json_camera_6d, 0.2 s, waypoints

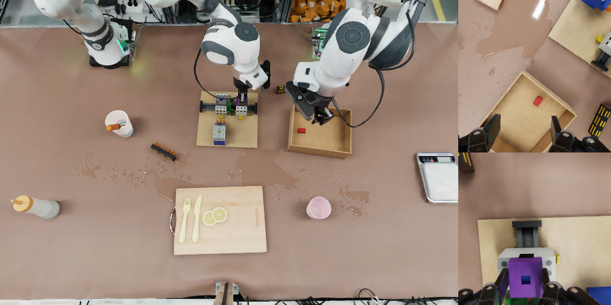R 52 -214 1108, 1 37 93, -4 93 -37, 40. L 263 -129 900, 2 33 94, -48 -82 30, 60. Camera 1056, -1 -34 -94
{"right": {"position": [0.052, -0.214, 1.108], "rotation": [0.999, 0.036, -0.025, -0.043, 0.926, -0.374], "gripper": 0.040}, "left": {"position": [0.263, -0.129, 0.900], "rotation": [-0.875, 0.462, -0.145, -0.484, -0.822, 0.300], "gripper": 0.060}}

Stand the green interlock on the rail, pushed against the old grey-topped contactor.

{"right": {"position": [0.051, -0.209, 1.112], "rotation": [0.999, 0.030, -0.022, -0.036, 0.939, -0.343], "gripper": 0.001}, "left": {"position": [0.262, -0.129, 0.900], "rotation": [-0.875, 0.462, -0.145, -0.484, -0.822, 0.300], "gripper": 0.060}}
